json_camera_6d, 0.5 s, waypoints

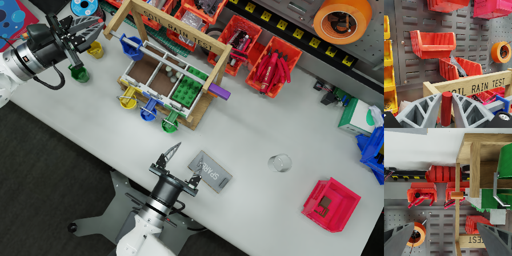R -8 71 777, 50 -81 31, -86 -50 9, 70. L -222 -248 653, 86 -50 9, 50 85 -15, 11. Camera 921, 0 -18 -98
{"right": {"position": [-0.008, 0.071, 0.777], "rotation": [-0.083, 0.309, 0.947, -0.864, -0.496, 0.086], "gripper": 0.070}, "left": {"position": [-0.222, -0.248, 0.653], "rotation": [0.001, -0.176, -0.984, 0.504, 0.850, -0.151], "gripper": 0.011}}

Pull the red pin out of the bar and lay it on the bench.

{"right": {"position": [-0.006, 0.069, 0.775], "rotation": [-0.107, 0.294, 0.950, -0.863, -0.501, 0.058], "gripper": 0.069}, "left": {"position": [-0.222, -0.249, 0.646], "rotation": [0.003, -0.177, -0.984, 0.504, 0.850, -0.151], "gripper": 0.000}}
